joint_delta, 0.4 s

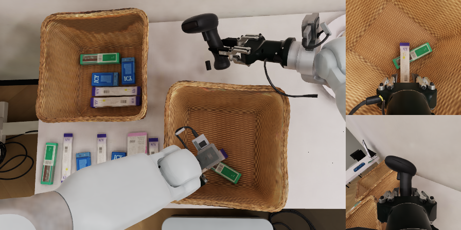R joints 9 72 -71 29 95 -15 -52, 721 10 181, 29 87 -40, 71 -48 -52, 35. L joints -38 -77 117 -94 -116 29 -3, 401 64 42, -3 -11 -99, -84 -54 8, 43. Camera 433 45 905, 15 10 -98, 0 -99 -10

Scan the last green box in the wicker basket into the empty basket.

R500500500500500500500465 L513494503512501494501499
